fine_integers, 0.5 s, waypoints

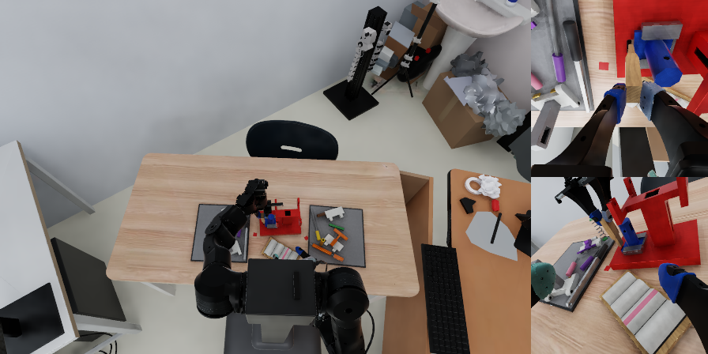R 184 -38 112, 88 45 -11, 37 -82 -44, 94. L 333 58 99, -17 -7 -98, 6 -100 6, 13. Camera -111 17 1246, 47 2 -88, 2 -100 -2
18424,-3789,11237,-19770,-149,-15814,9358,33283,5814,9911,30596,898,-2633,1271

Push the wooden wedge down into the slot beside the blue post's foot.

18428,-3788,11231,-19789,-148,-15810,9479,33275,5865,9540,30502,1024,-2709,0
